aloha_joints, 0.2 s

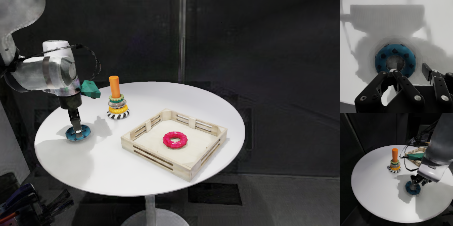R joints 3 30 28 -130 -31 154 -105, 436 289 40, 0 -1 -100, -31 -95 1, 51. Camera 179 -485 531, 61 62 -49, 71 -70 0
[0.051, 0.523, 0.487, -2.267, -0.543, 2.685, -1.835, 0.58]

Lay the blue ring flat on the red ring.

[0.084, 0.585, 0.445, -2.246, -0.578, 2.722, -1.808, 0.57]
